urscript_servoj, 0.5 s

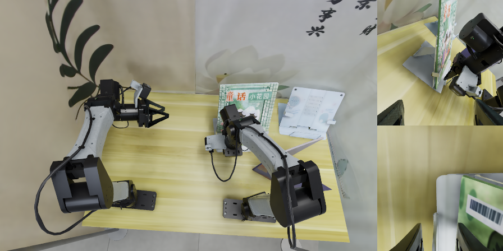R joints 23 87 51 -53 0 -76, 227 -136 45, 2 1 -100, 99 15 2, 32. L joints 11 82 57 -52 73 37, 285 123 212, 25 -92 -29, -70 -38 61, 61. Camera -34 13 863, 39 2 -92, 9 -100 2
servoj([0.3936, 1.5161, 0.8948, -0.9279, 0.0004, -1.3290]) # right
rq_move(172) # right
servoj([0.1937, 1.4273, 0.9999, -0.9111, 1.2695, 0.6395]) # left
rq_move(97) # left

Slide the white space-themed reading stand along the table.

servoj([0.3848, 1.5321, 0.8804, -0.9214, 0.0004, -1.3298]) # right
rq_move(94) # left
